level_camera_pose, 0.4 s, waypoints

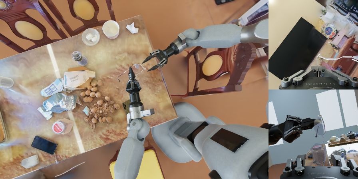R 64 849 208, -84 0 -54, -52 23 82, 54. L -19 776 178, -14 -3 99, 58 81 10, 2. Camera 1102, 0 100 9, 100 0 0
R516712302416500446448523582054 L495694294486497599558581510002

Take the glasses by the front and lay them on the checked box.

R515713301415499447448523582047 L495694294486497599558581510000
